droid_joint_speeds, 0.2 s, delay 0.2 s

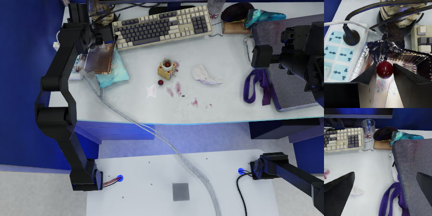R joints 0 68 73 -44 -1 1, 345 -305 277, 76 2 -65, 1 -100 -2, 86. L joints -3 118 97 -32 -8 -9, 540 306 116, 60 11 -79, 16 -99 -1, 21. Camera -6 58 835, 31 -2 -95, -6 -100 0

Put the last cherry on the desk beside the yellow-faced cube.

[0.00, 0.00, 0.00, 0.00, 0.00, 0.00, 0.00, -0.02, 0.00, 0.21, -0.21, -0.01, -0.02, 0.75]
